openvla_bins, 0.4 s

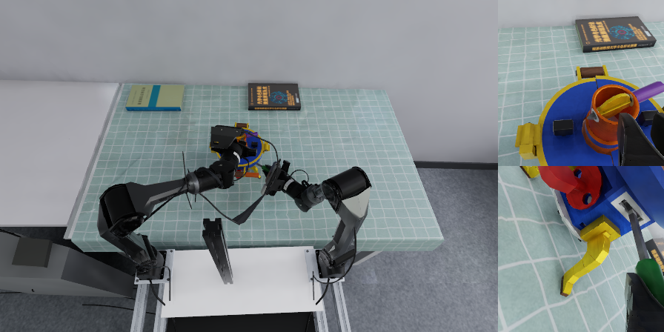R 71 13 1024, -55 -49 68, 39 -87 -31, 16. L -37 -86 895, 14 -48 87, 99 14 -8, 18. Camera 968, 2 -52 -85

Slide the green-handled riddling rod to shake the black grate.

132 119 133 128 115 109 0 128 128 128 128 128 128 43
